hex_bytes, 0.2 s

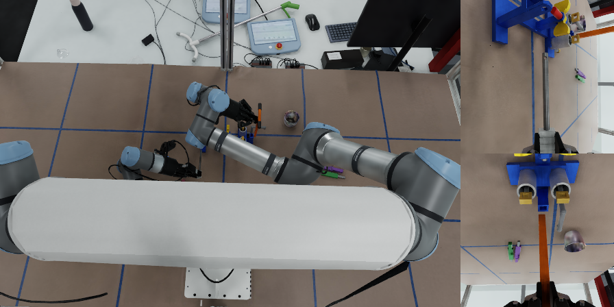R 125 1283 711, 80 60 -4, 5 -1 100, 14. L -123 1397 505, 81 58 -3, 58 -82 -2, 22. Camera 1505, 1 92 40, 100 -1 0

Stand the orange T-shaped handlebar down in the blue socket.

8088037FF7F87ED7FDFED800800800800800800FF4
